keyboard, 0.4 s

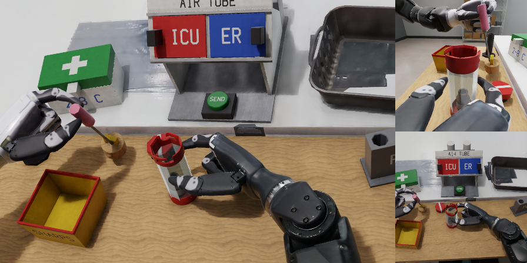R -179 640 472, -100 9 2, 2 2 100, 41, tips 8 88 167, 8 148 177, -5 102 119, -25 104 120, -43 106 119. L -291 554 522, 99 15 6, -2 -28 96, 15, tips -17 91 164, -18 134 174, -2 100 118, 18 103 120, 36 106 119. Camera 693, -17 76 63, 98 22 0

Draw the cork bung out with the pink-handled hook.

R> x41 L> x15
